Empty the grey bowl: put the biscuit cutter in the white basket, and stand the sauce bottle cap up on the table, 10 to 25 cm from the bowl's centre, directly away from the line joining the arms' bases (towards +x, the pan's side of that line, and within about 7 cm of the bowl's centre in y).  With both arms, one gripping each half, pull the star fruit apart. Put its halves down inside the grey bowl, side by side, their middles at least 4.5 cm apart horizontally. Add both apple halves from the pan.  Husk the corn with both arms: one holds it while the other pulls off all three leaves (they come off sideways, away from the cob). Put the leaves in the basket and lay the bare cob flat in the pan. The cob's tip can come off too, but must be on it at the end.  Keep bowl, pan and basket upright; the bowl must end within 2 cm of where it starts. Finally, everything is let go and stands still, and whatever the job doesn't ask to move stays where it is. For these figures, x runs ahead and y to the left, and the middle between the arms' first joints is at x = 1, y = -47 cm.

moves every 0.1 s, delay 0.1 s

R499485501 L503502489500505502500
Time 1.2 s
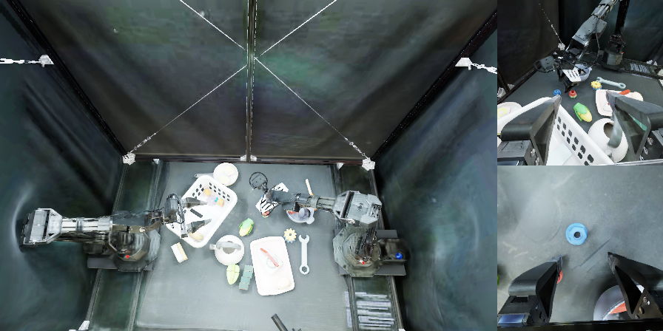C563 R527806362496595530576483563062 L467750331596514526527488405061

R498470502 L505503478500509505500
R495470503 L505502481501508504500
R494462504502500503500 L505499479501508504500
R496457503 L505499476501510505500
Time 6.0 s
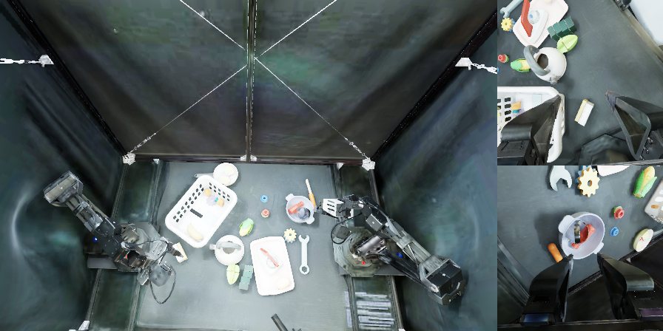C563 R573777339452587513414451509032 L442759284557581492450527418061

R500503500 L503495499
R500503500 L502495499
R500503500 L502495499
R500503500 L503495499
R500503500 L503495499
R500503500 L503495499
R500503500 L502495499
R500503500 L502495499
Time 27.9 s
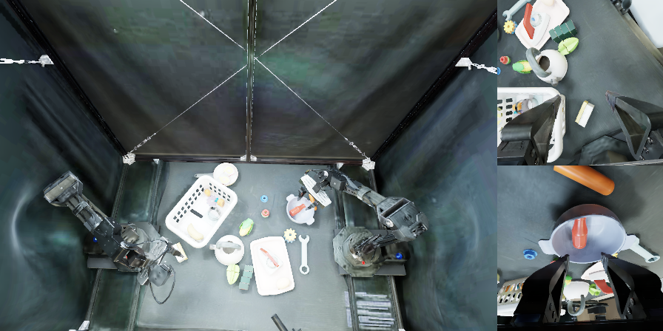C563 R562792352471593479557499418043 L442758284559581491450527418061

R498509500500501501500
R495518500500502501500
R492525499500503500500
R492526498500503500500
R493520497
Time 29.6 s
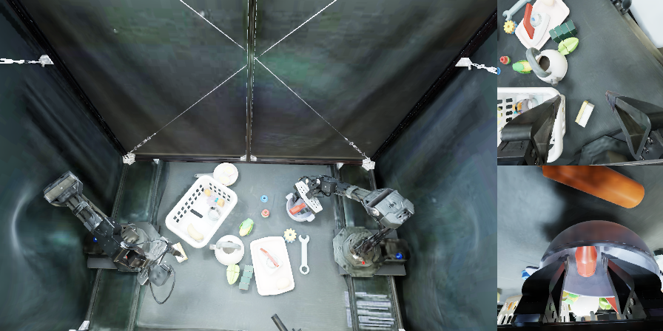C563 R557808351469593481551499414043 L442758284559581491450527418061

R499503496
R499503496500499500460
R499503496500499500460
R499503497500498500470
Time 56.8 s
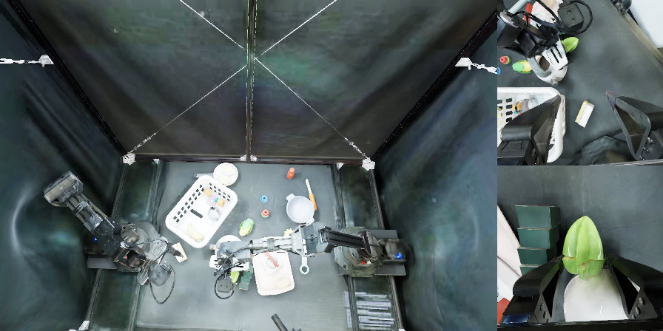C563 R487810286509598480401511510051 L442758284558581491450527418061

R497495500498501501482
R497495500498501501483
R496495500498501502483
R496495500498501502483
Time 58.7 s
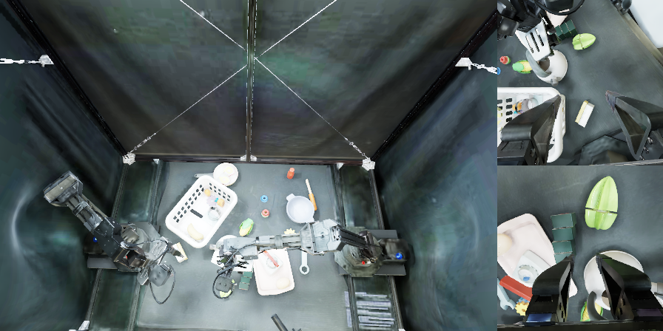C563 R491794284509597477404514524029 L442758284558581491450527418061

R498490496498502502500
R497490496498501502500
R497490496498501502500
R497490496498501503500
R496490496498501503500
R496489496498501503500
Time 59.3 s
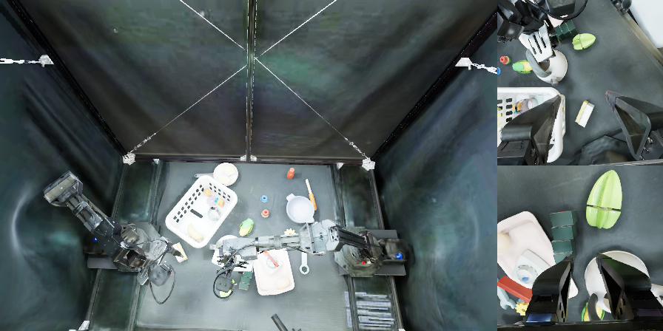C563 R491796285511597479404516524029 L442758284558581491450527418061

R496489496498501503500
R496489496498501503500
R489491488500503509526
R482493480503506515526
R477493472506507520516
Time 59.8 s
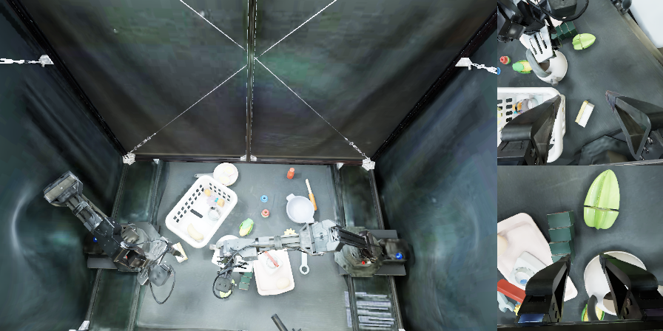C563 R491797285509597479405515526038 L442758284558581491450527418061

R475492469506506522500
R478497472505505520500
R480500478504505517500
R485496487501504512500
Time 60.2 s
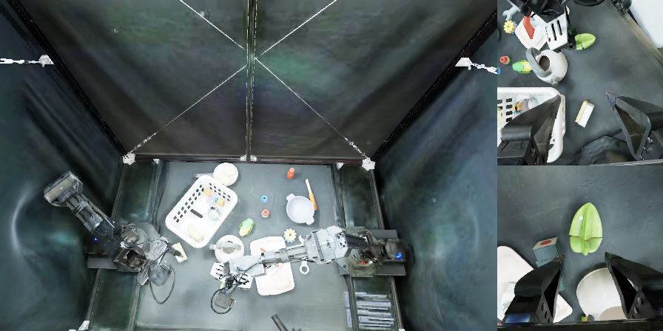C563 R484800275486599490406490533054 L442758284558581491450527418061

R490498493499502507500
R493501497498502504500
R494503498498502503500
R495505497498501502500
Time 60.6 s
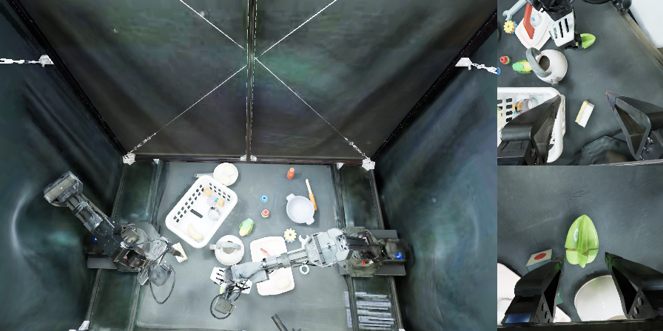C563 R482802273479598492408483534054 L442758284558581491450527418061

R496506497
R496507496
R496504496
R496503496
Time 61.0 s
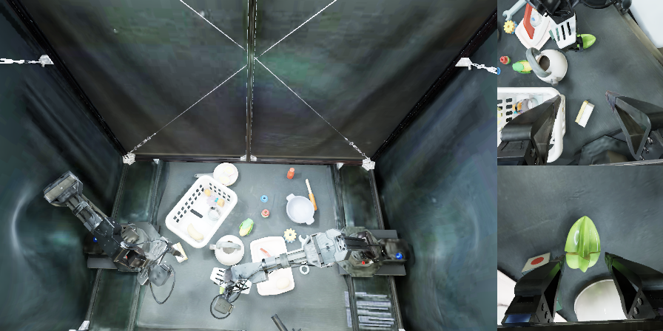C563 R481805273479597492408483535054 L442758284558581491450527418061

R496504496
R496505496
R497502496
R497500496
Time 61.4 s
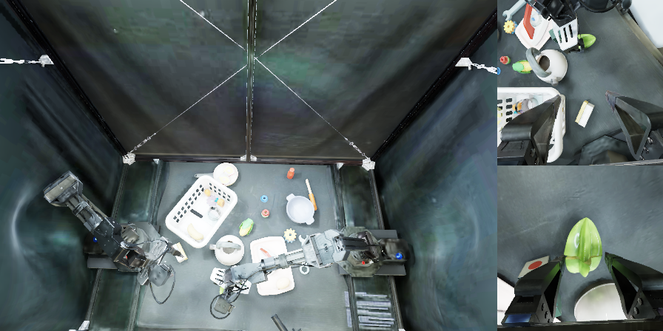C563 R481807273479597492408483535054 L442758284558581491450527418061

R497498497
R497497497
R498497496
R497497496
R497497496
R498497496
R498497496
R498497496
R497497496
R497497496
R497497496
R498497497
R497497498
R497497497
R497497498
R497497497
R497497498
R498497497
R498497497
R497497498
R498497498
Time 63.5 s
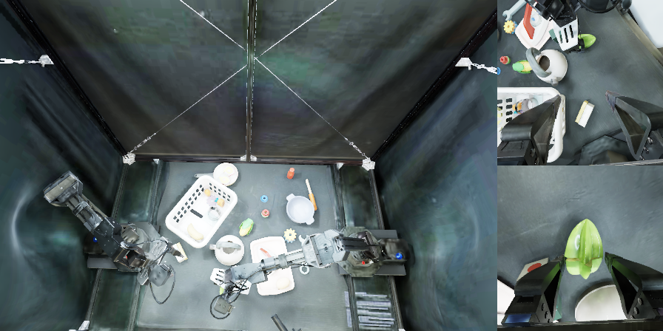C563 R481808272479597491408483535054 L442758284558581491450527418061

R498497498
R498497498
R498499499
R498501500
R498503501
R499505502
R500505503
R499503503
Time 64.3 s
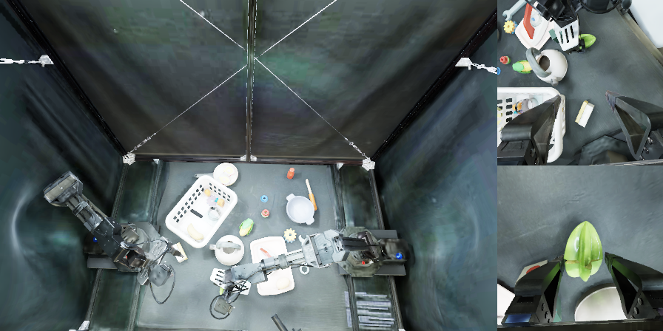C563 R480808272478597491408482535054 L442758284558581491450527418061

R499502503
R499501502
R499501502500501500474
R499501502500501500474
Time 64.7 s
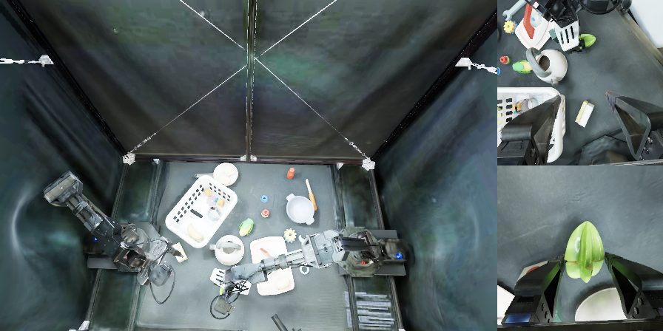C563 R480809272478597491408482535050 L442758284558581491450527418061

R499501503500501500481
R499501503500501500482
R499501502500501500482
R499501502
R499501502
R499501502
hold
R499501503
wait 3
R500501501500500500514
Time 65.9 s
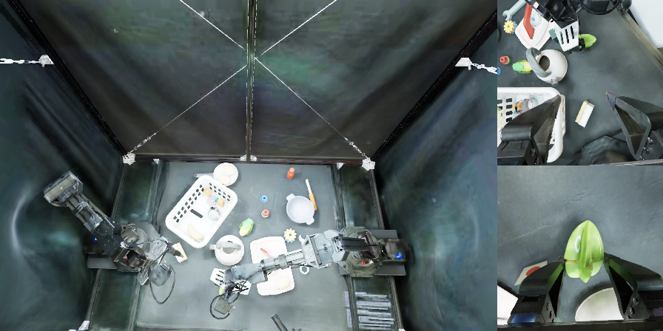C563 R480809272478597491408482536047 L442758284558581491450527418061

hold
R500501501500500500496
R500499501500500500488
R500498501500500500492
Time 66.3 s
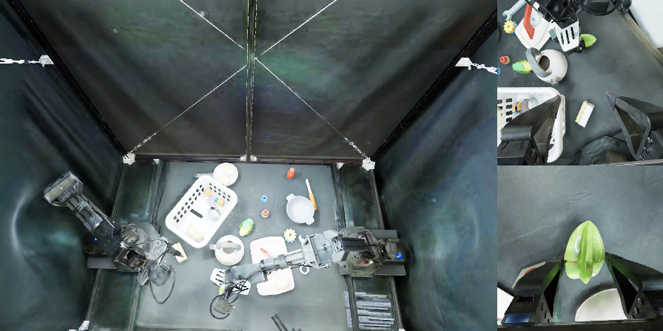C563 R480810272478597491408482536050 L442758284558581491450527418061

R500498501
R500498501
R500498501
R500498501500500500505
R499498501500500500505
R499498501
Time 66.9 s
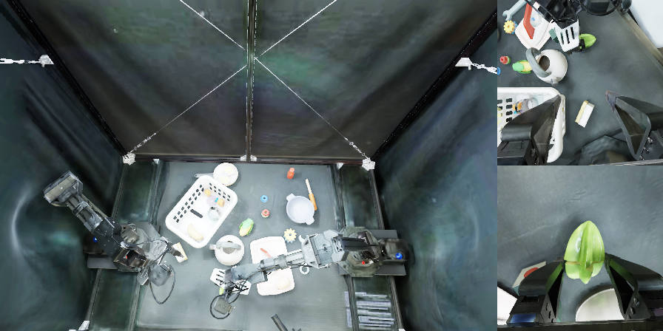C563 R481810272478597491408483536049 L442758284558581491450527418061

R499498500
R499498501
R498498500
R499498502
R500499504
R500499505
R500499504
R500498503
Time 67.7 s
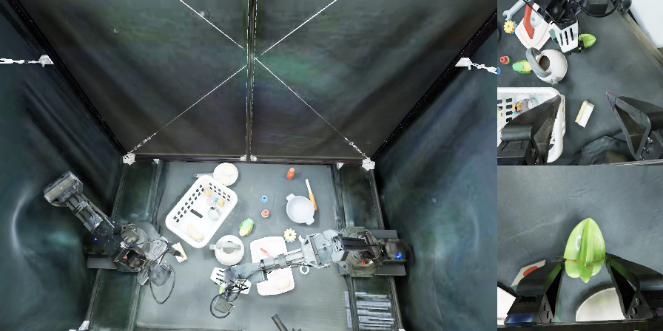C563 R481810273479597492408483536051 L442758284558581491450527418061

R500497501
R500497500
R500496500
R500497501
R500496500
R500497500
R500496500
R500497501
R500496501
R500497501
R500496500
R500497500
R501497500
R500497501
R500497501
R500497500
R500497500
R500497500
R500497500
R500497500
R500497500
R500497500
R500497501
R500497500
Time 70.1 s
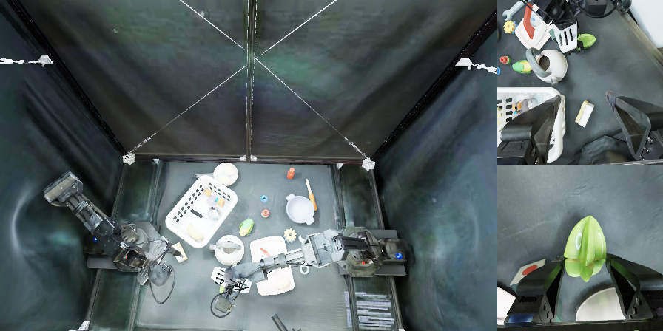C563 R481811274479597491408483536051 L442758284558581491450527418061

R499497500
R499497500
R499497500499500501477
R499497500499500501477
R498496501500500501483
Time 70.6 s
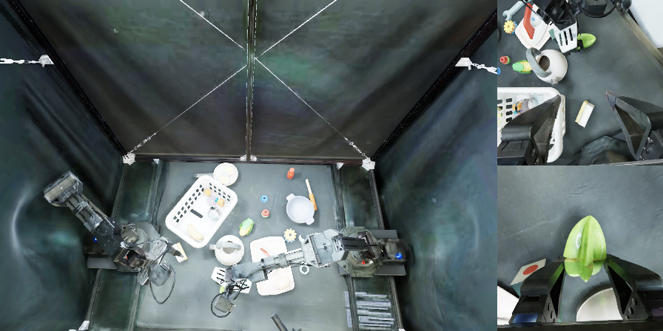C563 R481811274479597491408483536045 L442758284558581491450527418061

R498496501500500501483
R498496501500500501483
R498496501
R498496500
R498496500
R498496500
R498496500
R498496500
R498496499
R499498500
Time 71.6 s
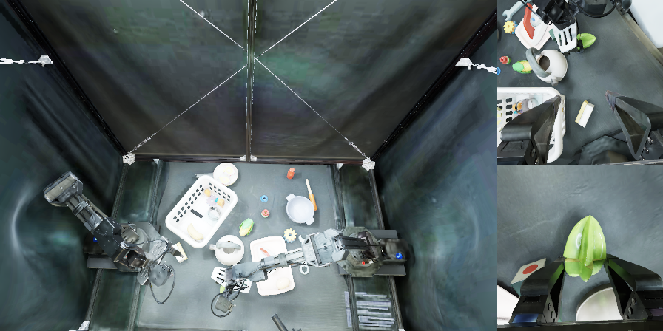C563 R481810274479597491408483536045 L442758284558581491450527418061

R498498500
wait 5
R499489499 L503500510498495506494
R498477497 L507500520496491511494
R500466496500501501490 L512497528492487514500
R502461495500502501490 L513495528489486515500
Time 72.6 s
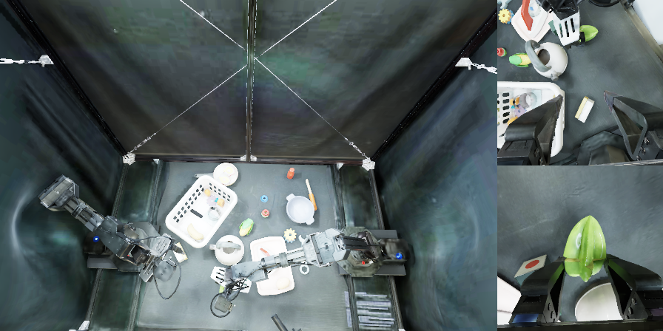C563 R481807274479597491408483535045 L443758287554584492451523416056

R508459496501505501490 L513490524487488511500
R513460495501508501490 L513489521486491508500
R515461495502509501490 L513487517486493505500
R519465498502509501490 L515484519486493502500
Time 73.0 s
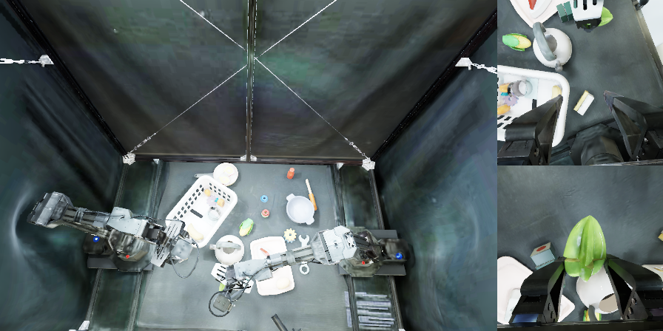C563 R482793274477597493411482542045 L447757296542590488461506408056

R523469501502510500490 L517481519486493500500
R523470504502511500490 L518479519486493498500
R524474510502512500490 L520479519485493497500
R525477516502512501490 L522477519485494495500
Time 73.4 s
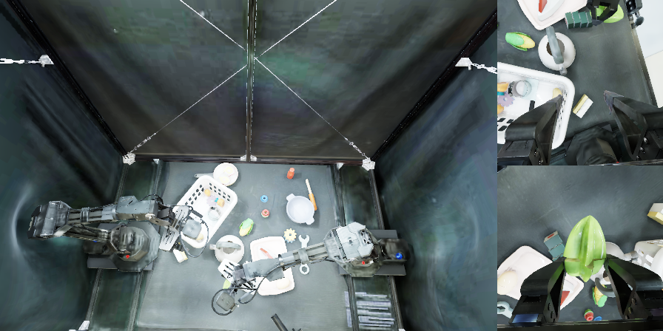C563 R489778276474597499419479555045 L454751304541588477470489405056

R524480521502513501490 L522477520486494495500
R523486527502514500490 L523476520487493495500
R522490532502514500490 L523476520487493494500
R522494536503515499490 L524476520487494494500
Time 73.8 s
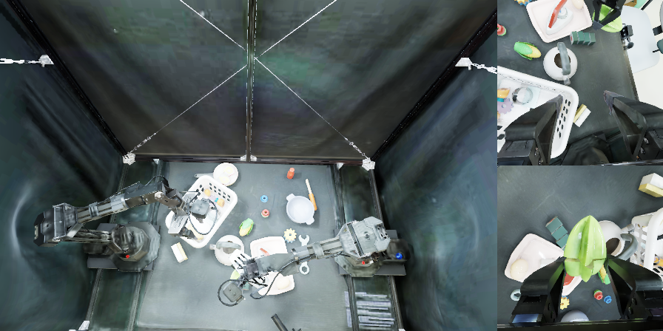C563 R496769283472596504429476567045 L461745312546582467477475406056

R524496536503515499490 L525476521487493494500
R525497535502514499490 L525477520487493495500
R525497534502514500490 L526478519487493495500
R526498534502515500490 L526481517487493496500
